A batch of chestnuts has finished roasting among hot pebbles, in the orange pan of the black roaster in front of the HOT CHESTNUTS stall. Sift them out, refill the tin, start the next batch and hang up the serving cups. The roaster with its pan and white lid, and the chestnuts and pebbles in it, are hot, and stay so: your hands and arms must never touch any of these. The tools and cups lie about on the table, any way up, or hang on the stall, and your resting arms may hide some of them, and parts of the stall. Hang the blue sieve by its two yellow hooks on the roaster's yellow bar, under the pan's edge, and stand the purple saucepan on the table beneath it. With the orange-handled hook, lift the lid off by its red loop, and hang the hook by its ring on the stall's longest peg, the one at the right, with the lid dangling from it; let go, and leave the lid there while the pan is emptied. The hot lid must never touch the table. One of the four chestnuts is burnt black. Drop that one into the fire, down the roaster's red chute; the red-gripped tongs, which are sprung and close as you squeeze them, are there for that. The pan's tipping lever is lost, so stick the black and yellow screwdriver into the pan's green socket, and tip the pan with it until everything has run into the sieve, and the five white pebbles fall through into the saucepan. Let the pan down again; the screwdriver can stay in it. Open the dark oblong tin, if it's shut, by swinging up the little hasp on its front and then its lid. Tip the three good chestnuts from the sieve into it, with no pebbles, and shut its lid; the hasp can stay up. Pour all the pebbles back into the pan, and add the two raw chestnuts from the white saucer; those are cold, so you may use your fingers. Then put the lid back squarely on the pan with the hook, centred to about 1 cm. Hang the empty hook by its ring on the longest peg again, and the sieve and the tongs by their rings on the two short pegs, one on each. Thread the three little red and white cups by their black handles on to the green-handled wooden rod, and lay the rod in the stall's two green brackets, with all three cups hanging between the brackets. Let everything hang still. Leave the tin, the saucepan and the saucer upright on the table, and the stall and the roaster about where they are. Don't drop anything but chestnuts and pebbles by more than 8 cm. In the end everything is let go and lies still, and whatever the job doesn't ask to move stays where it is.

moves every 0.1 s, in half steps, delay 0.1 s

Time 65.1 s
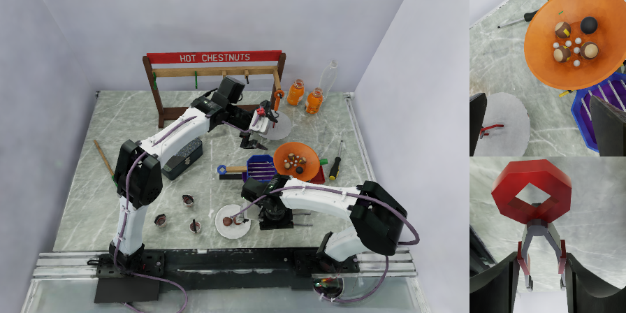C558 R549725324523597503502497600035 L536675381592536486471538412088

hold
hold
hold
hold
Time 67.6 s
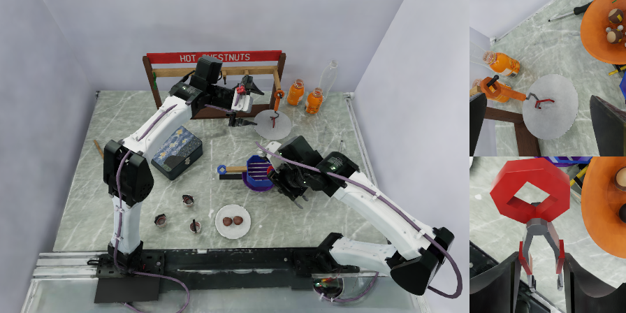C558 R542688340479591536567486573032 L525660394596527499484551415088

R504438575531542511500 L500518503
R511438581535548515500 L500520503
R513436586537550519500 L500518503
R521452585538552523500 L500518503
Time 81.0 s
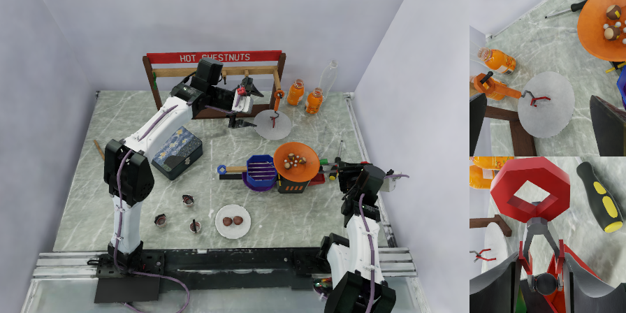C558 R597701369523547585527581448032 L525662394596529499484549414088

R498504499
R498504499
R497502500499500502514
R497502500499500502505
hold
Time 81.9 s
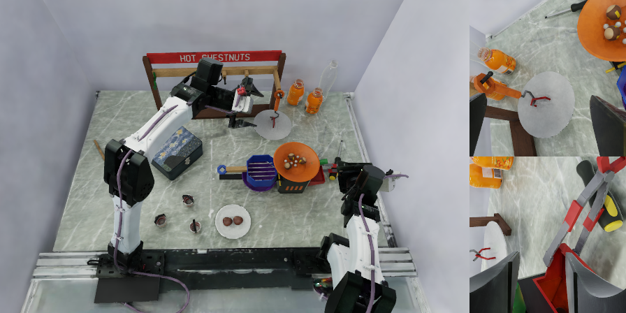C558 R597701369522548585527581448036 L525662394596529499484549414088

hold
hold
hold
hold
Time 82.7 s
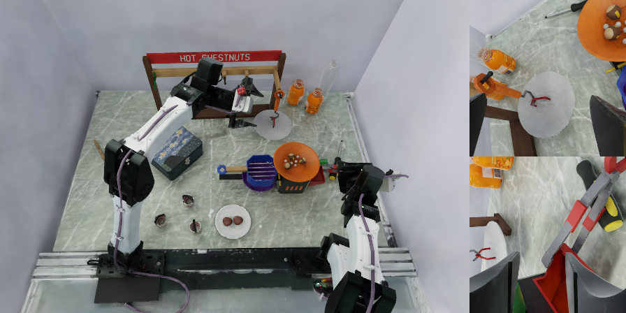C558 R597701369522548585527581448036 L525662394596529499484549414088

hold
R504502501494504500508
R507504504489506501508
R513506506480510501506
R516504509475512502500
R521500510472514502500
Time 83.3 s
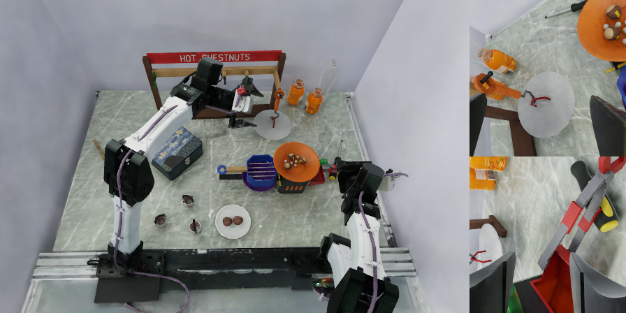C558 R597703370524552582525578443043 L525662394596529499484549414088

R522502508470516501500
R524510505463520500500
R527512505457522500500
R531516504452526500500
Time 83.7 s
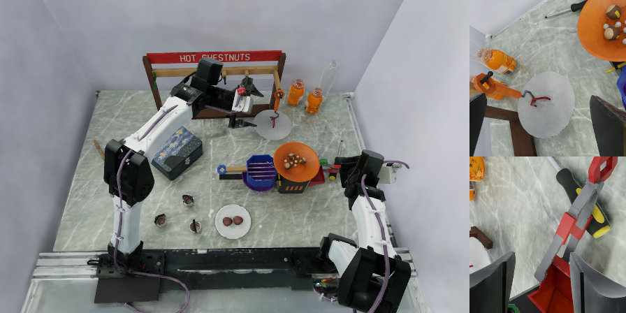C558 R600704373528563572521569431043 L525662394596529499484549414088

R534520500449526501500
R532524494446528501500
R530526489443526501500
R529524485443526501500
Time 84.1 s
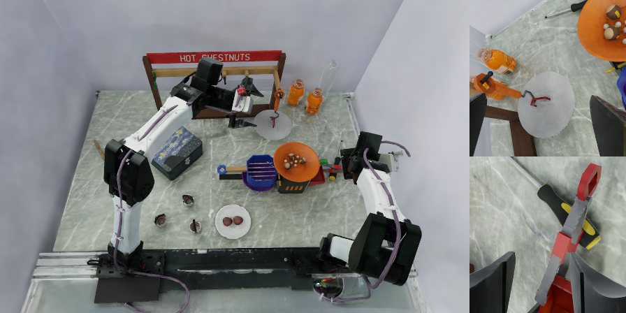C558 R605707378533578553512553416043 L525662394596529499484549414088

R529524482443526501500
R524520479449524501500
R520518475453522499500
R515514471457518497500
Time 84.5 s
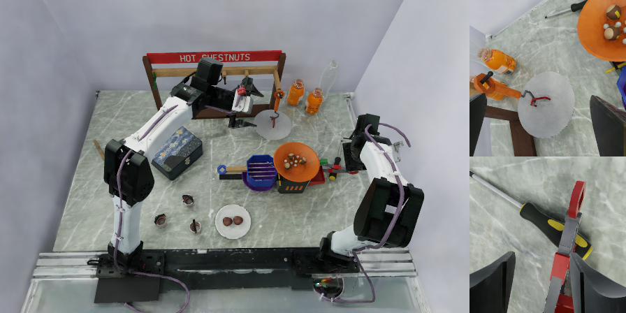C558 R609711381536588529501531405043 L525662394596529499484549414088

R515510471460516497500
R515506473463514497500
R515506473462514498500
R515506473462516498500
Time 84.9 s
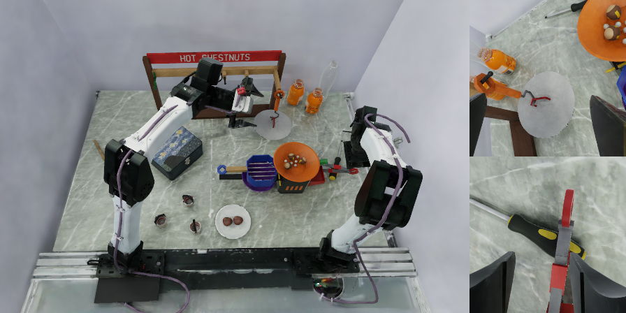C558 R611713382537591517496520402043 L525662394596529499484549414088

R512504471467512498500
R508502467473510498500
R505496464480506496500
R505492470484504497500
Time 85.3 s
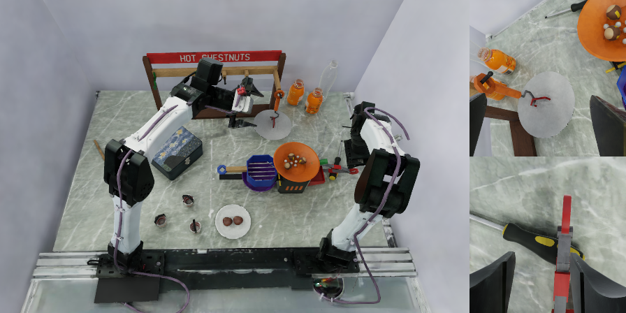C558 R613715382537593507492510401043 L525662394596529499484549414088

R507494474486504495500
R507494477487502497500
R506494481490502496500
R502498483491502498500
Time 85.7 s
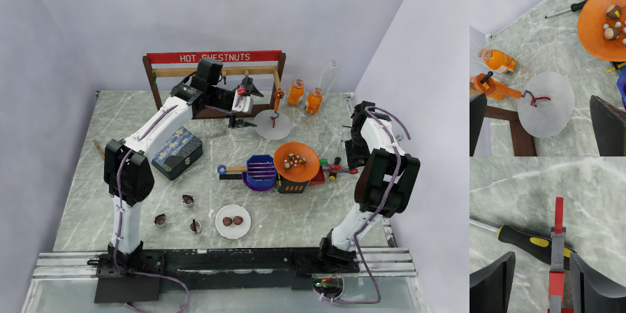C558 R613714381538592504491508401043 L525662394596529499484549414088

R502502486493502499500
R501502493
hold
hold
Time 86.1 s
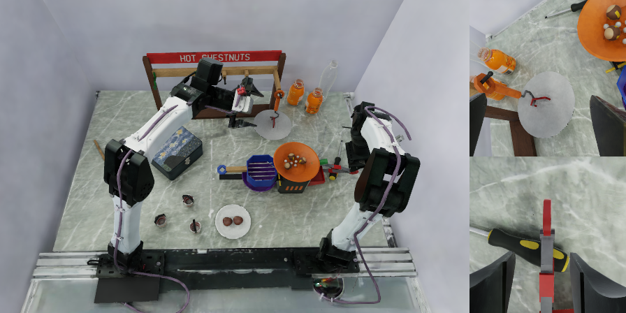C558 R613714379539592500490504401043 L525662394596529499484549414088

hold
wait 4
R502514501503500497494
R504528498502502494494
R507540495502502491500
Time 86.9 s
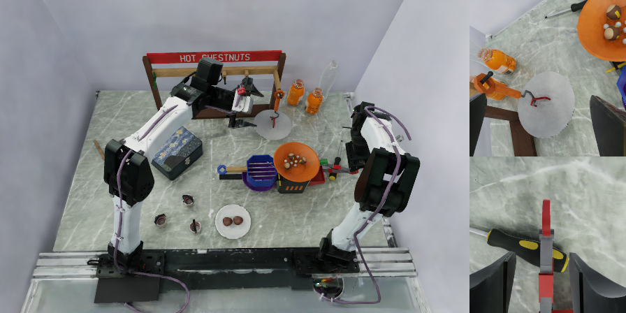C558 R614714379539592500490504401040 L525662394596529499484549414088

R506550490501502490500
R507548492501502493500
R505542497501500493500
R504540501
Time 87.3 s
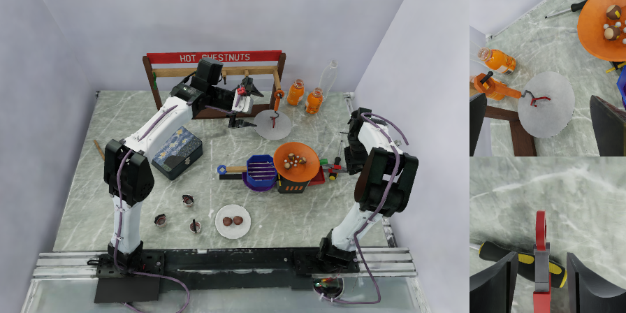C558 R615720378542591500488505401038 L525662394596529499484549414088

R504542498
R501534496
R500526494
R500516494
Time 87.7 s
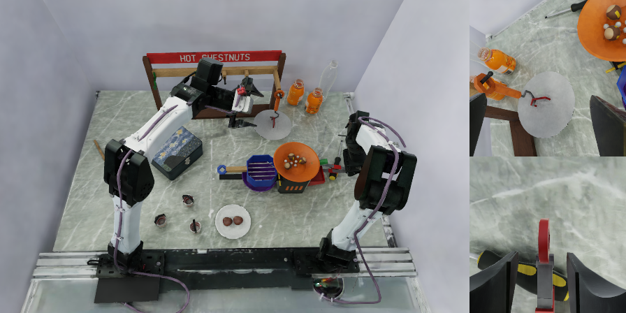C558 R615723378543590501488506401038 L525662394596529499484549414088

R499514492
R498514490497500500462
R499514489497498500462
R498512490497498500476
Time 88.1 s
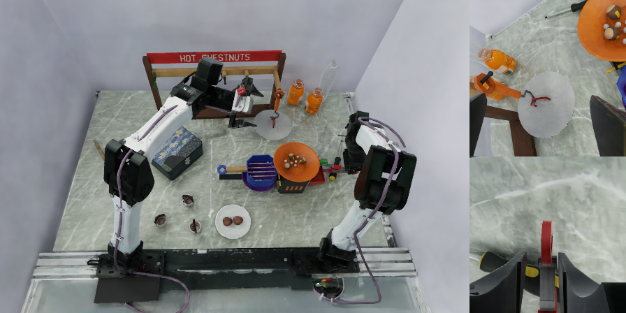C558 R616724379544590501488507401015 L525662394596529499484549414088

R497512492497498500486
R497510492497500500486
R497510492496500502486
R498508499
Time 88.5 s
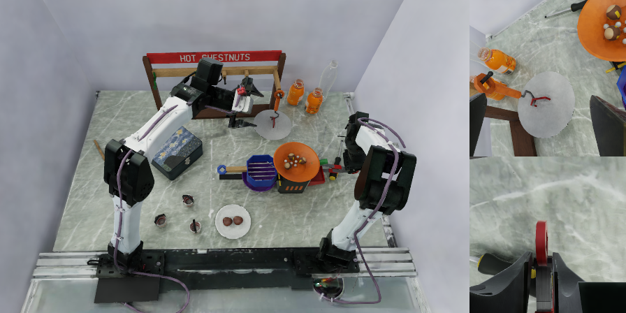C558 R616724379544590501488507401015 L525662394596529499484549414088

R502504507
R502502515
R505502525
R504498535
R504496544
R500480545507500501490
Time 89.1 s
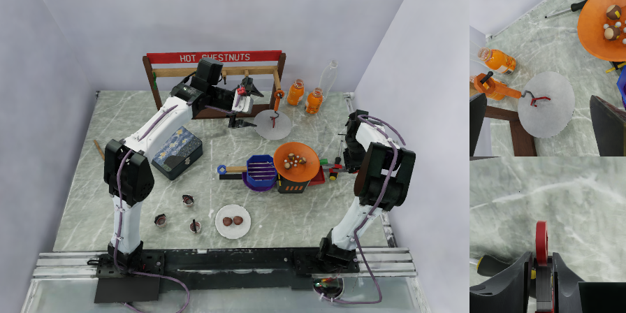C558 R617724379544590497489502401015 L525662394596529499484549414088

R497464543510500501490
R491446535509500502490
R489430528509500502490
R486424519506502502490
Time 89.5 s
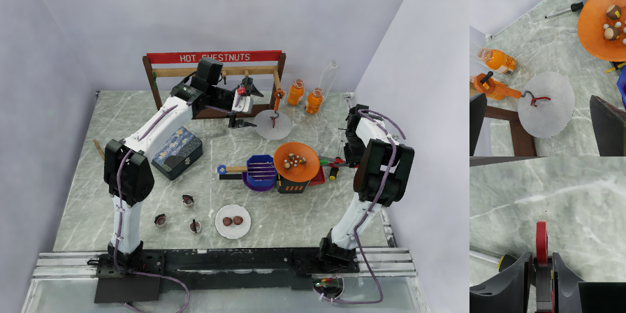C558 R617721385545589499489505401014 L525662394596529499484549414088

R482424508
R485438502
R487454499
R490470496
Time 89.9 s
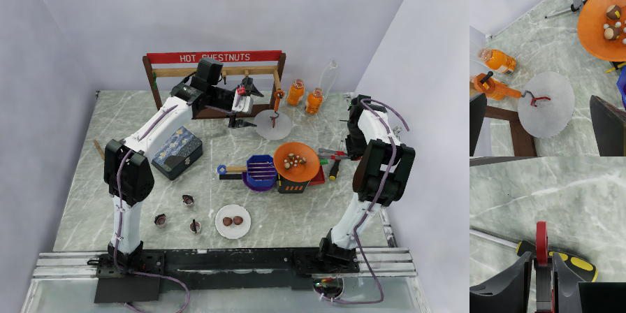C558 R616714387545589500489506401014 L525662394596529499484549414088

R493472499
R493472505
R493474508506500502490
R495480506
